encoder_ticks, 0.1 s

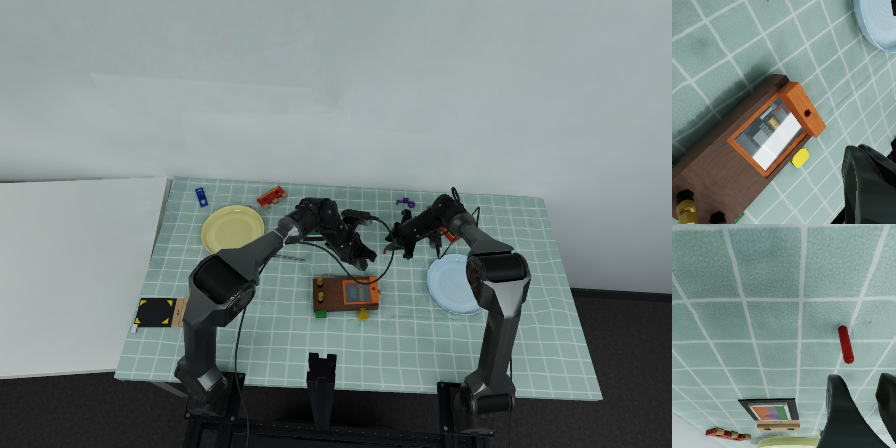R joints 10 121 -84 38 56 75, 405 -120 59, 1 50 -86, -100 1 0, 22. L joints -35 110 -88 -32 63 5, 287 -35 152, -12 -50 -86, -47 -73 49, 0. Camera -141 30 1025, 53 1 -85, 6 -100 3
2156,3428,1094,2475,2685,2896,22,1646,3296,1048,1683,2764,2103,0

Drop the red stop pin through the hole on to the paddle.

2168,3441,1108,2483,2654,2884,22,1646,3296,1048,1683,2764,2103,0
